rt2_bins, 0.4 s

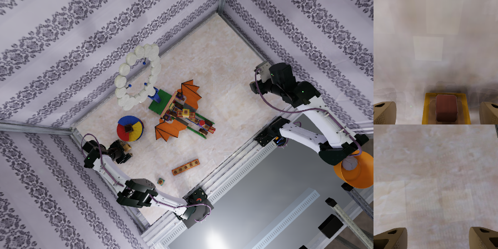R 269 -348 181, 54 -17 -82, -14 -98 11, 48. L 455 392 17, -2 -26 -97, 100 -1 -2, 65. Camera 259 98 950, 9 -6 -99, -65 -76 -1

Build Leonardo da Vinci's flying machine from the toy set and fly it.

0 128 128 128 128 128 128 128 128 128 128 128 128 128 81
